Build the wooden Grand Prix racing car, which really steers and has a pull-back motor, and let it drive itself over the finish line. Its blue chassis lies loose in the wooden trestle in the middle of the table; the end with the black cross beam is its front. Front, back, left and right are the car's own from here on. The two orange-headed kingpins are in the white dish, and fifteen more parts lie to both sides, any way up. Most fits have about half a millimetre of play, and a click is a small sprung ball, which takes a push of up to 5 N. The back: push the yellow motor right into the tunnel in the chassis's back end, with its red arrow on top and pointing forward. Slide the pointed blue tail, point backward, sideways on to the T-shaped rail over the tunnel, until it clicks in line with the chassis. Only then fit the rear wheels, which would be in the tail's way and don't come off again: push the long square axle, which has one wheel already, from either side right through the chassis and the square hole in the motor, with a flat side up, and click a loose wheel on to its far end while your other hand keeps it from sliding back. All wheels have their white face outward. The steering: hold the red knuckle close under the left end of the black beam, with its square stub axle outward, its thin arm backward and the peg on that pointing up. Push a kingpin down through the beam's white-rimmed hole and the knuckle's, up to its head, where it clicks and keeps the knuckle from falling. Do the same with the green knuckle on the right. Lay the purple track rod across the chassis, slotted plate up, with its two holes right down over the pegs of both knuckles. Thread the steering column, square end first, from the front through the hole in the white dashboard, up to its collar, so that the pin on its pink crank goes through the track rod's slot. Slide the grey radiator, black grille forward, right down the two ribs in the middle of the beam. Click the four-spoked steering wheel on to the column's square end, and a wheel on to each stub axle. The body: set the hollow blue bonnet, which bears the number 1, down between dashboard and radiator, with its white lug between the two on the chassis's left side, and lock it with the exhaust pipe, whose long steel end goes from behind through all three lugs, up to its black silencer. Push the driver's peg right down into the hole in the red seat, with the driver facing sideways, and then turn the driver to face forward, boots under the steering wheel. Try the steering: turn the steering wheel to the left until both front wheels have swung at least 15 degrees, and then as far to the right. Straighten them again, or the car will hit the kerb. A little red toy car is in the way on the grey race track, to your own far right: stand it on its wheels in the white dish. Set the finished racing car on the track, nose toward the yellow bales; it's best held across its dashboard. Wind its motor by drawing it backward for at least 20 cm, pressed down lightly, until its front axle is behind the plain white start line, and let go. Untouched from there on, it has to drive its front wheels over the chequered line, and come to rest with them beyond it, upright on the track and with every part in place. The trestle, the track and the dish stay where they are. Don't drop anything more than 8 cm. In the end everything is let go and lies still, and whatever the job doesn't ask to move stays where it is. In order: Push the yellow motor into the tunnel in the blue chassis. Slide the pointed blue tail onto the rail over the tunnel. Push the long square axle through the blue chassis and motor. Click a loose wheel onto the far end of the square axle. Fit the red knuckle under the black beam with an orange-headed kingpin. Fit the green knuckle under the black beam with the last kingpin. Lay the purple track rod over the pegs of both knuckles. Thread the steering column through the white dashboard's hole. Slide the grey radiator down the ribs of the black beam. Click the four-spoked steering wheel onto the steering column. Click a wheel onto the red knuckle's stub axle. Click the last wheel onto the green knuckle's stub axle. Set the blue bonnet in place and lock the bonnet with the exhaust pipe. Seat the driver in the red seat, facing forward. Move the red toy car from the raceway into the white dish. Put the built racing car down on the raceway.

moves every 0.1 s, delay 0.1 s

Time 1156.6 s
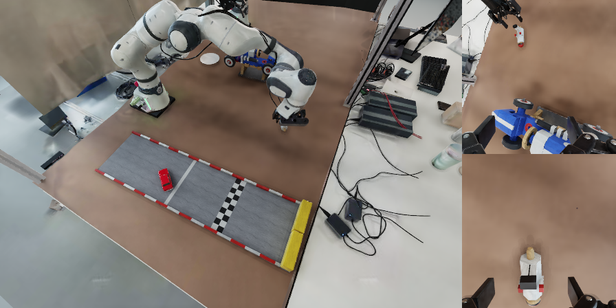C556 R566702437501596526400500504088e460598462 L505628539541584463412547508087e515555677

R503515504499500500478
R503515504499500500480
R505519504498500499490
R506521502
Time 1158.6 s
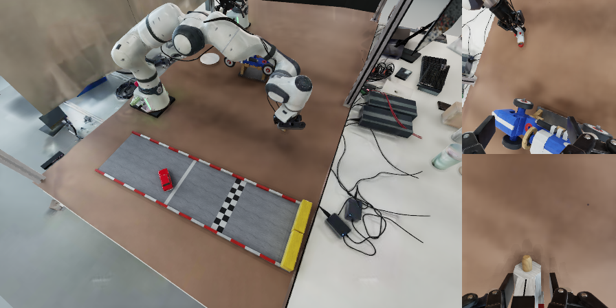C556 R566713440501597525400500504048e461602464 L505628539541584463412547508087e515555677

R503502500
R503500501
R503499500
R502498500
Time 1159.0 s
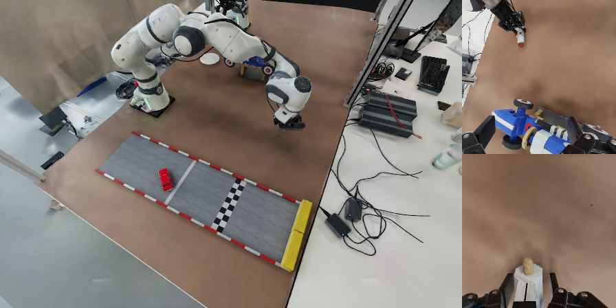C556 R566714440501597525400500504048e462603464 L505628539541584463412547508087e515555677

R502499499
hold
hold
R500500500500500501460
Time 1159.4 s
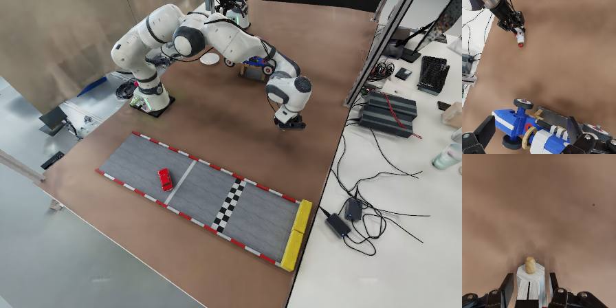C556 R567713440502597526400501505048e462603463 L505628539541584463412547508087e515555677

R499500500500499501460
R499500501500499501460
R498500501500500501464
R497500501500500501467
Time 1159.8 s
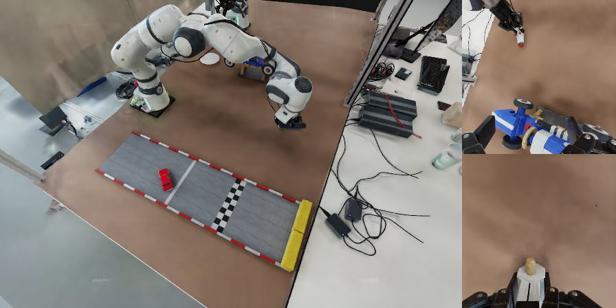C556 R567714440502597525400501505033e462603463 L505628539541584463412547508087e515555677

R497500501500500501468
R497500501500500501468
R497500501
R497500501
R497500500
R497499500
R498499500
R498500500
R498500500
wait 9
R498485501 L499499499501499500500
R497470502 L499498498502498499500
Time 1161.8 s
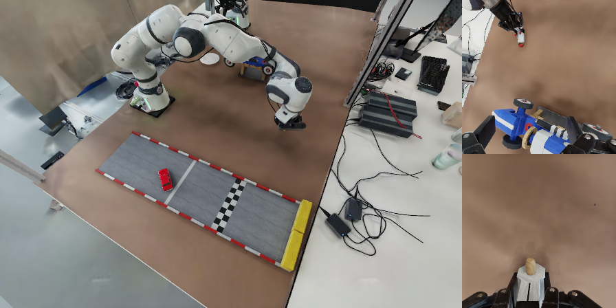C556 R567714440501597526400500504033e461602463 L505628539541584463412547508087e514555676

R498467502 L498498498
R495460511504499498490 L497500496
R490459520507498496490 L497503495
R486459528510498495490 L499504494
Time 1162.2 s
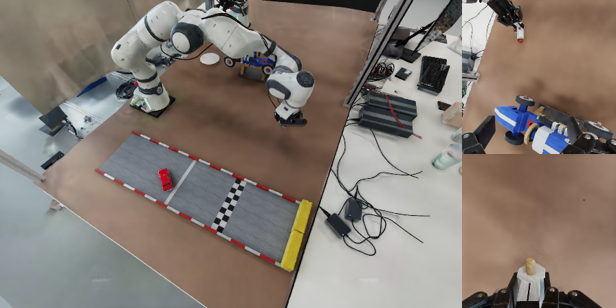C556 R565705441500596527400499504033e459597464 L505627540543583465413548508087e514555676

R483460537514497492490 L499504494
R480461540517496491490 L499503495
R479463540517496490490 L499502497
R478465540517496490490
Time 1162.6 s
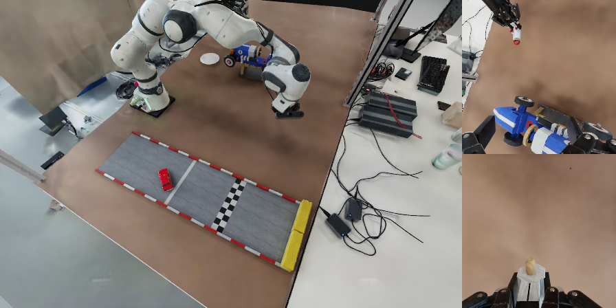C556 R560696451503592539400503501033e454587464 L505628538542584465412547508087e514556675

R478466541517497489490
R479466541517497489490
R479467541517497489490
R479467540516497489490
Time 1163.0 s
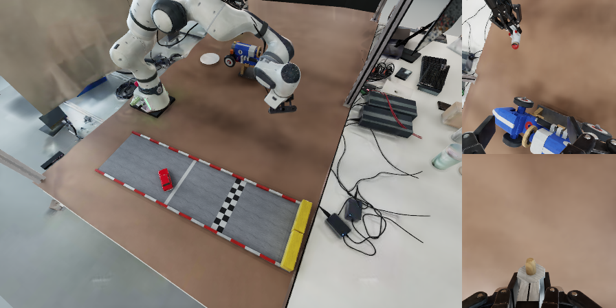C556 R554688463507584554400509499033e448577463 L504628538542584465412547508087e514556674

R479468540516497489490
R479468540516498489490
R479468540517498489490
R480468539516498489490
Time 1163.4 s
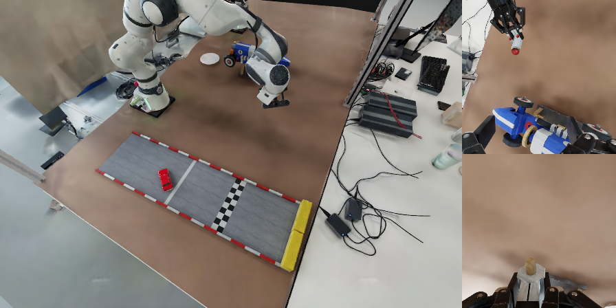C556 R547681476510573568401516497033e442571463 L504628538542584465412547508087e514556674

R480468538516498489490
R481469537516498489490
R481469537516499489490
R482470537516499489490
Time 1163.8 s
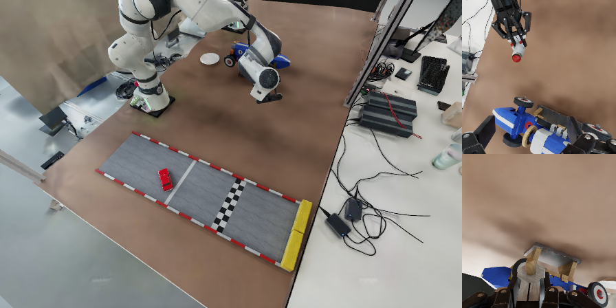C556 R540674488511560579403523497033e437566463 L504628538542584465412547508087e514556674

R482470536515500489490
R482470536515500489490
R483470536515500489490
R483470535515500489490
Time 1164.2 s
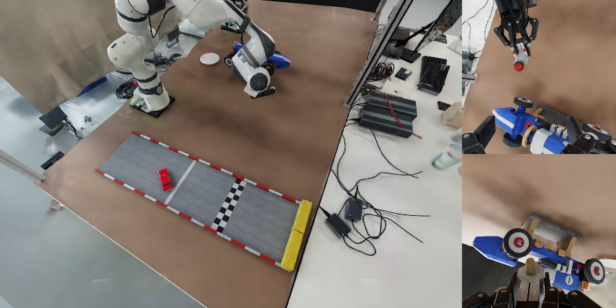C556 R533668501512545588404529498032e433563464 L504628538542584465412547508087e514556674

R484471534515500489490
R484472534515500489490
R484472534515501489490
R485473534515501490490
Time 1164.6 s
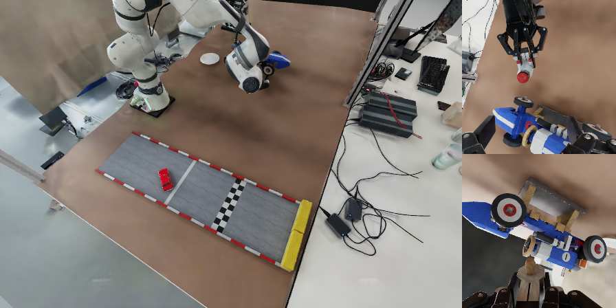C556 R525661513511529595407536500032e431561465 L504628538542584465412547508087e514556674

R486474532514501490490
R488476529512502491490
R492478524510502492490
R495480518508503492490
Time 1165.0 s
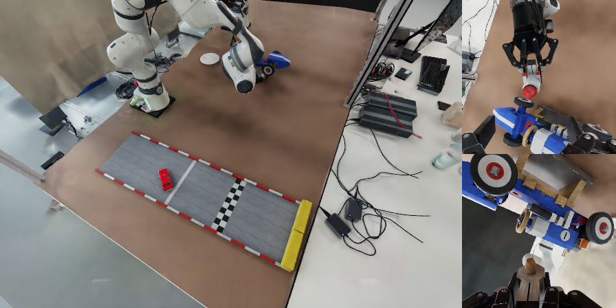C556 R518656524509515598409541502032e430560466 L504628538542584465412547508087e514556675

R499483512506503493490
R501485508504504494490
R503486506503504495490
R504487504502504496490
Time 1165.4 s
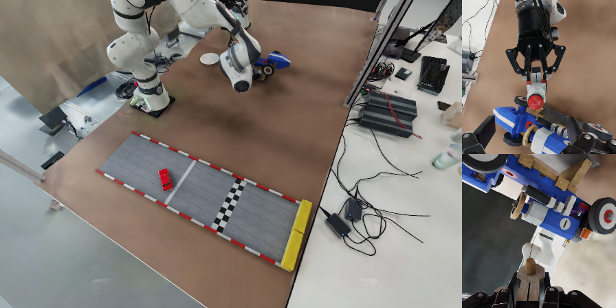C556 R515654529508509599410543504032e429559467 L505628539542584466412547508087e514556675

R505487504501504496490
R505488503501505496490
R505488503501505496490
R505489503501504496490
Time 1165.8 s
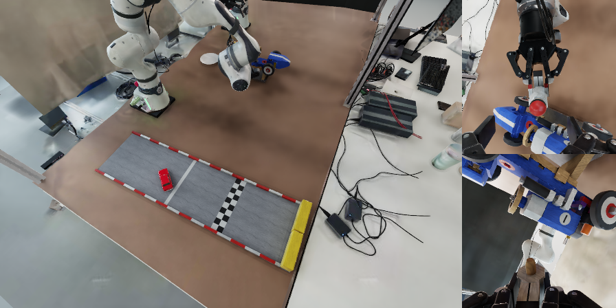C556 R514652532508507599410543504032e428558468 L505628539542584466412547507087e514556675

R506490501500504496490
R508491499500504496490
R510492497500505496490
R510492496500505496490
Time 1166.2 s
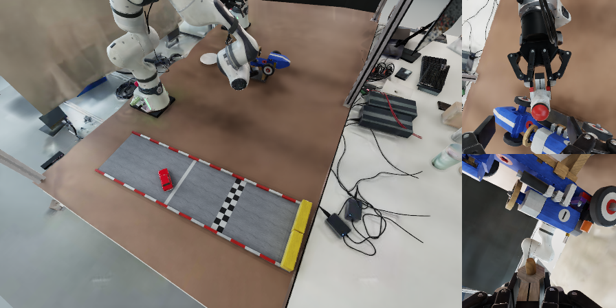C556 R513652533508507599410544504032e428558469 L505628539542584466412547507087e514556675

R511493496500505497490
R511493496500504497490
R509494496499503497490
R506497497499502498490
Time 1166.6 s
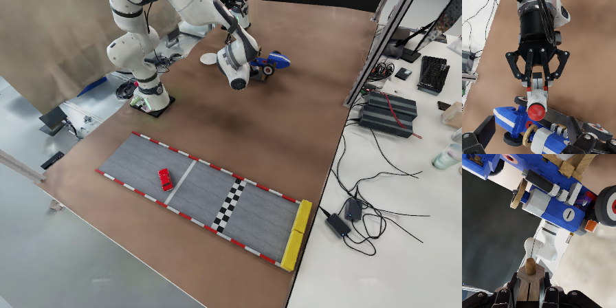C556 R514650532511506599411545507032e427557469 L505628539542584466412547507087e514556675

R504499498
R502502500
R501503501
R501504501
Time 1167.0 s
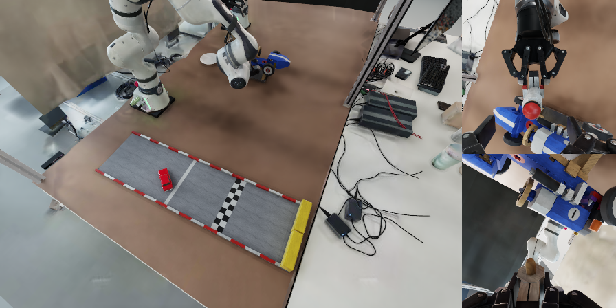C556 R515649532512506599412546508032e426557469 L505628539542584466412547507087e514556675

R501503500
R501503500
R501502500
hold
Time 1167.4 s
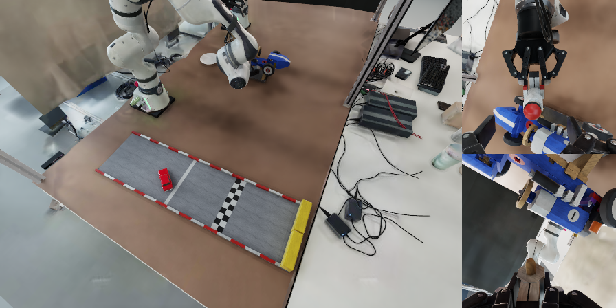C556 R515649532512506599412546508032e426557469 L505628539542584466412547507087e514556675

hold
hold
L504507497499499500460
L508514494498499500460
L511520492498499500463
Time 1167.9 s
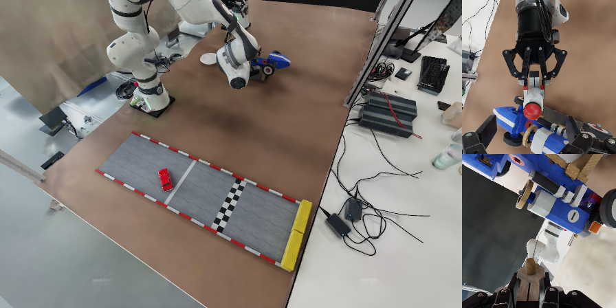C556 R515650532512507599412546508032e426557469 L505629538542584465412547507074e515556675

L511522490499500500473
L508520490499500500483
L505516490499500500493
L503513491
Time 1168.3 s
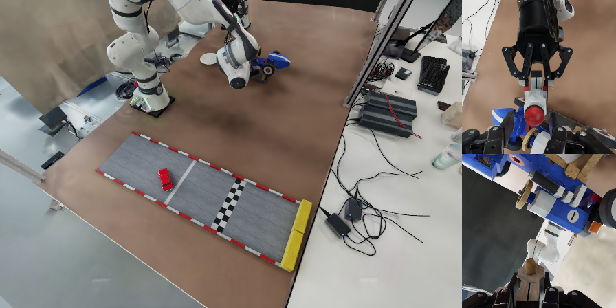C556 R515650532512506599412546508032e426557469 L509634537543583465412547505047e515557674

L502511492
L502511492
L502510492
L502511491
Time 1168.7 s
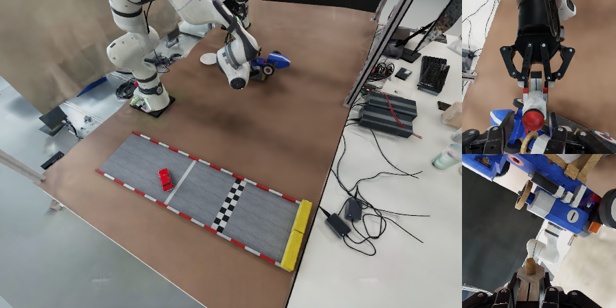C556 R515650532512506599412546508032e427557469 L510636536543583465412548505047e516557672

L503511491
L502509492
L501507493
L499504494
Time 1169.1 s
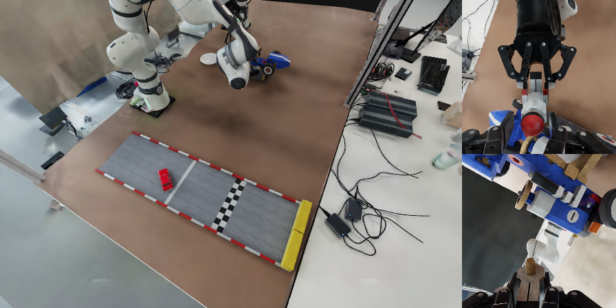C556 R515650532512506599412546508032e427557469 L511638536543583465412548505047e516558672

L499503494
L499503495
L499502495
L499501496500500501460
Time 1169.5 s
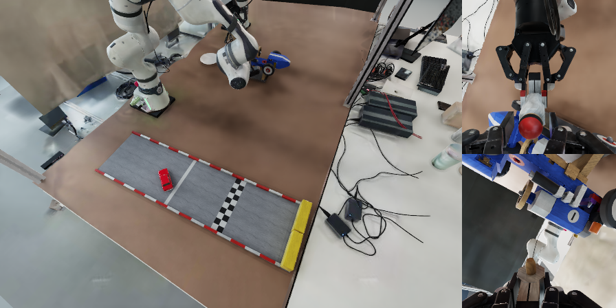C556 R515650532512506599412546508032e427557469 L511639535543583464412548505047e517558671

L499499496500500501460
L499498497500500500460
L499498498500500500465
L498499499500500500468
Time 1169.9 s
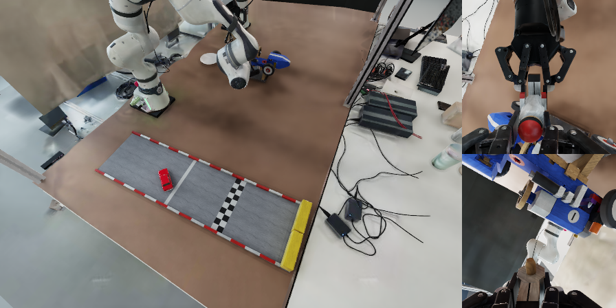C556 R516650532512506599412546508032e427557469 L511639534543583464412548505032e517559671

L498499499500500500468
L498499499500500500468
L498499499
L498499499
L498498499
L498498499
L498498499
L498498499
L498498499
L498498500
L498498500
L498498500
L498498500
L498498500
R499500501500500500516 L498498500
